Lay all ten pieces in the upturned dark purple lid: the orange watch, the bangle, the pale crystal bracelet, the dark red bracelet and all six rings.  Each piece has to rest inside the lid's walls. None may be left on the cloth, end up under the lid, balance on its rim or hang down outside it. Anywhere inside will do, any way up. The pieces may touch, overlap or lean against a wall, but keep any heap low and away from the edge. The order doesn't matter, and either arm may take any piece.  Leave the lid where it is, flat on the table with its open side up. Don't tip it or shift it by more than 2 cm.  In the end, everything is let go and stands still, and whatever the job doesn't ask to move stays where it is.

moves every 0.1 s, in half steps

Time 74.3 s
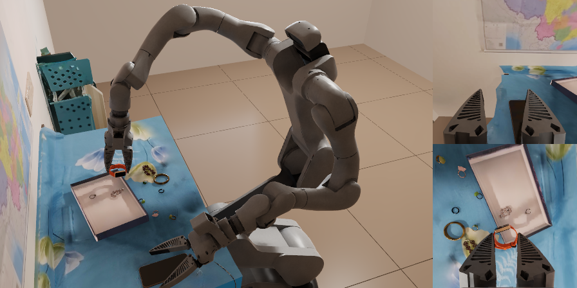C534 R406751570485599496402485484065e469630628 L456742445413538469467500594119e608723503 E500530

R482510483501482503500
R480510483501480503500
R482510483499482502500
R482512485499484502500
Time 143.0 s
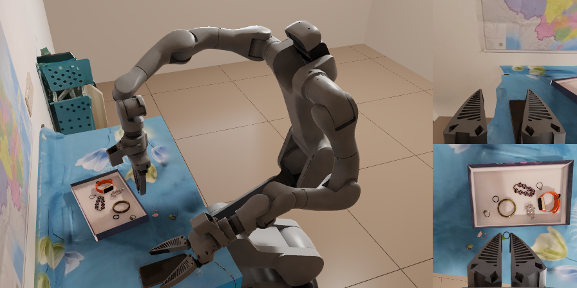C534 R433753543501600500452500588022e469648608 L456742445413538469467500594119e608723503 E500530

R498494499
R498496499
R498496499
R498496499
hold
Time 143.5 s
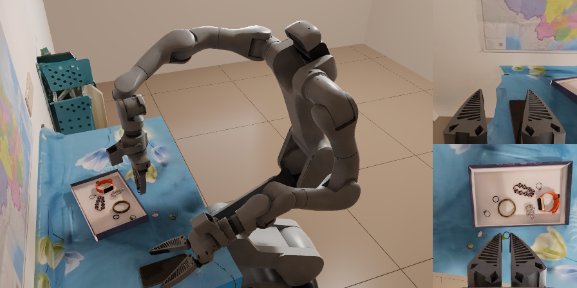C534 R433753543501600500451500587022e469648608 L456742445413538469467500594119e608723503 E500530

hold
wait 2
R491500490499496504500
R483500482496494505500
R481502476496494507500
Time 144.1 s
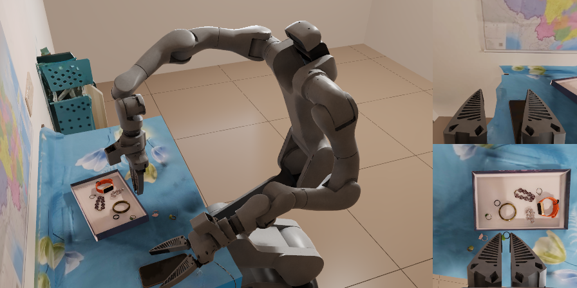C534 R431752541498600498449500586022e469648607 L456742445413538469467500594119e608723503 E500530

R482506479496494507500
R482506477496494507500
R489506483
R487506483497496503500
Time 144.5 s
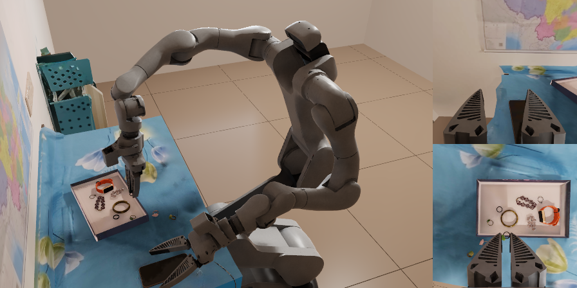C534 R427752537494600496447500585022e469648605 L456742445413538469467500594119e608723503 E500530

R484506480496494505500
R484506478496494505500
R484506478496494505500
R484506480496494505500
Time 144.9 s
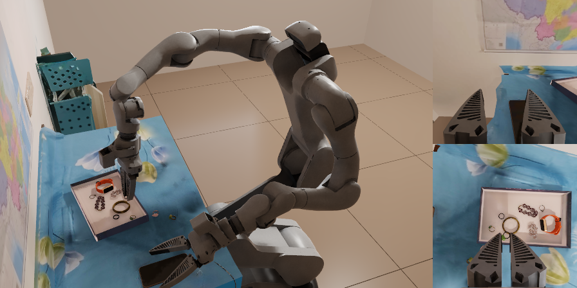C534 R422752533490599492443500582022e470650603 L456742445413538469467500594119e608723503 E500530

R484506478496494507500
R486506480498494506500
R484506478496494505500
R484508478496494507500
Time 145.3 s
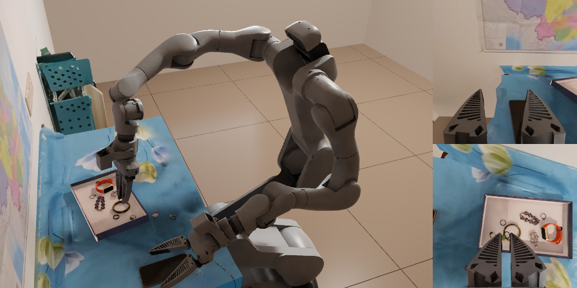C534 R418752529485598490440499580022e470650601 L456742445413538469467500594119e608723503 E500530

R484510478496492507500
R482510477496492507500
R481508476495494509500
R486508480496494507500
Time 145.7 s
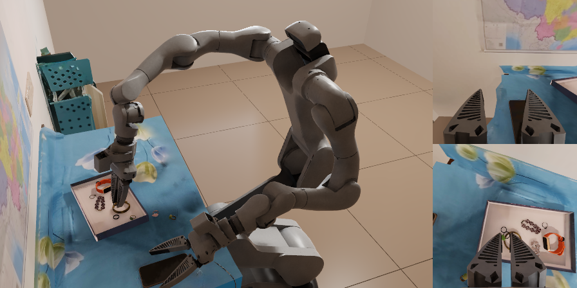C534 R415753525481597486437498577022e471651601 L456742445413538469467500594119e608723503 E500530

R487512481494494504500
R484514480494494504500
R482516479496494507500
R482518479496494507500
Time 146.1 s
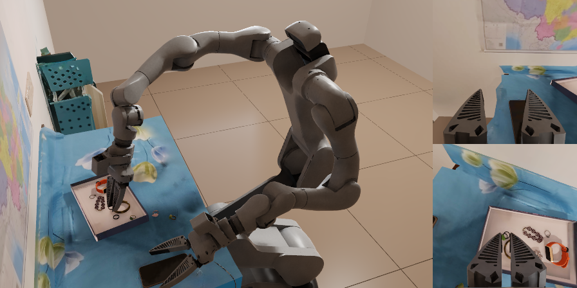C534 R411754521477595481433498574022e471652600 L456742445413538469467500594119e608723503 E500530

R489518483496496505500
R491524489
R492530491
R492536491
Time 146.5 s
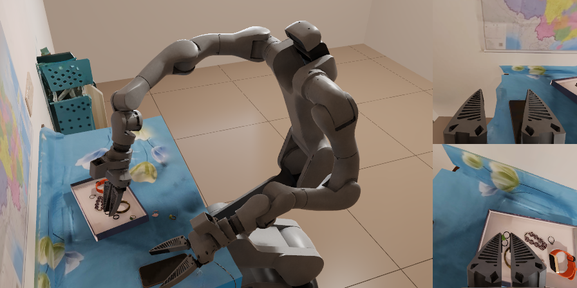C534 R408758518475595480433498574022e472655598 L456742445413538469467500594119e608723503 E500530

R497536490
R500530494
R503524497
R504518501
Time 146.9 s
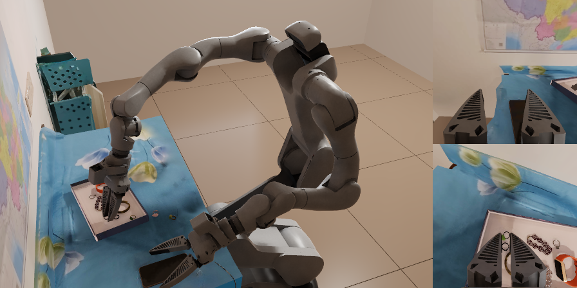C534 R407761517475595480433498574022e474659594 L456742445413538469467500594119e608723503 E500530

R504514501502498501514
R503510503502498501513
R504508501500498500509
R500506500e504512495
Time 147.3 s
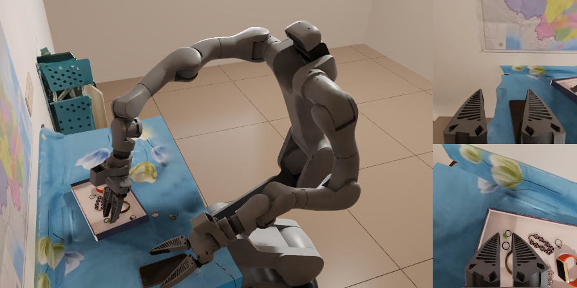C534 R407762517475595479432498573033e474659594 L456742445413538469467500594119e608723503 E500530

R497504501e504512493
R504512508
R513476505
R527444503
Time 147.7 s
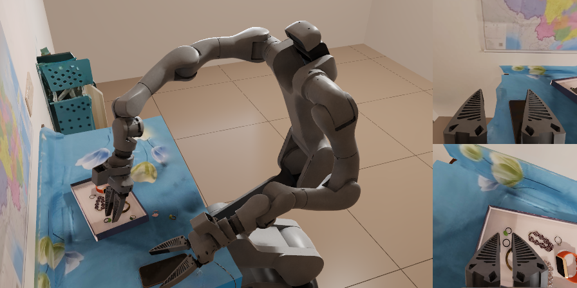C534 R409762518476595481432498573033e473659596 L456742445413538469467500594119e608723503 E500530

R520444503501498498509
R516464503503496497509
R521478501505494497506
R524478498505494497500
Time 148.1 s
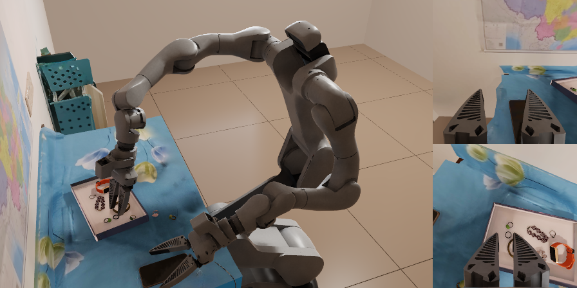C534 R414756520479596483431498572040e472654599 L456742445413538469467500594119e608723503 E500530

R526480498504492495500
R518482498503494497500
R515484499503494497500
R522488499503494497500
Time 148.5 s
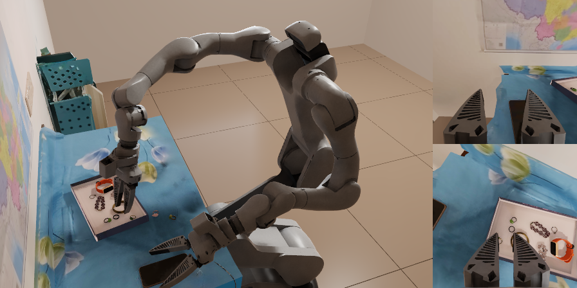C534 R420754521484598486427498569041e472652597 L456742445413538469467500594119e608723503 E500530

R525490500505494497500
R527490501506494496500
R527490501504492495500
R527492503503492497500e501486496
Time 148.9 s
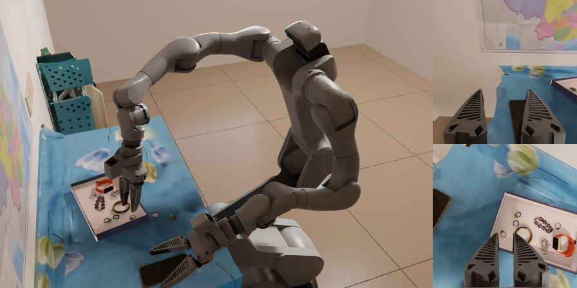C534 R426754522488599489425498566041e473651595 L456742445413538469467500594119e608723503 E500530

R526492505505494497500
R512488496
R513492498503496499500
R520494503503494497500
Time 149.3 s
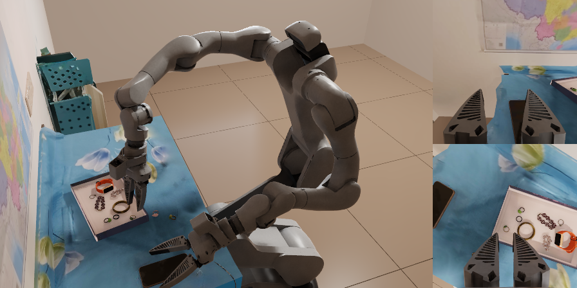C534 R431753524490599491423498564041e473650595 L456742445413538469467500594119e608723503 E500530

R525494502504492495500
R527494501504492495500e503484491
R523494501505494497500e502480494
R519488494
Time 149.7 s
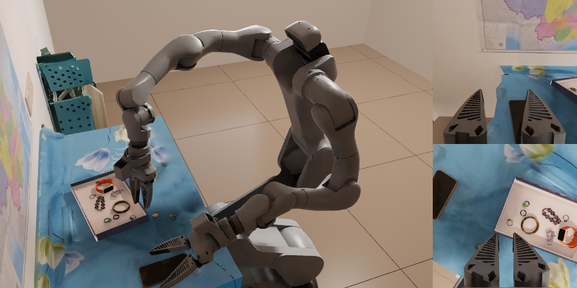C534 R437754525494600495421499561041e473647593 L456742445413538469467500594119e608723503 E500530

R519492494501494498500
R513494498
R511494498503496499500
R512494496e503488491
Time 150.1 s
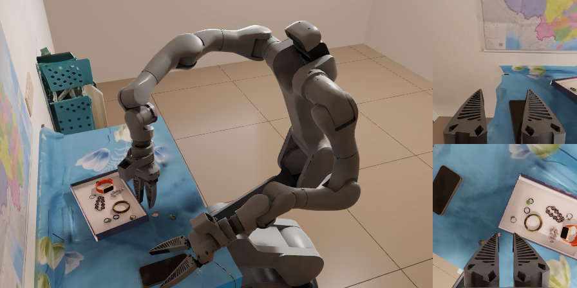C534 R440753526496600496420499560041e473646593 L456742445413538469467500594119e608723503 E500530

R511496498503496499500e503484492
R511490493
R511490493500494500500
R508494494
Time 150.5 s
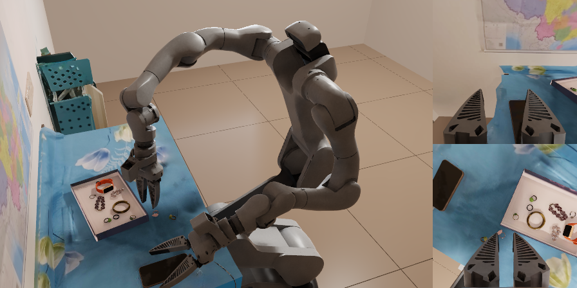C534 R443753527498600498419499558041e474644592 L456742445413538469467500594119e608723503 E500530

R506494496500496500500
R508494494
R510494495501496498500e506488489
R508494494e507486485
